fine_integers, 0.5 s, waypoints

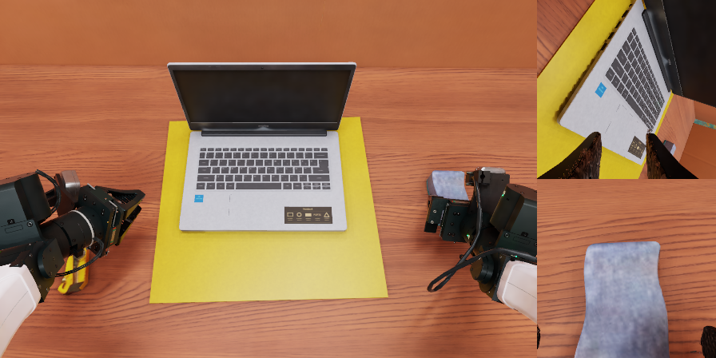R 366 -341 65, 75 -7 -66, -9 -100 0, 93. L 334 232 132, 66 -48 -57, 45 -35 82, 30. Camera 52 1 753, 47 1 -88, 1 -100 -1
36630,-34118,6469,28245,-1284,12863,9327,33392,23223,13240,19977,9963,5400,3028

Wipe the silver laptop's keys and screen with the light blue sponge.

36637,-34099,6482,28251,-1263,12867,9442,32618,24106,10127,20537,11152,5020,2996
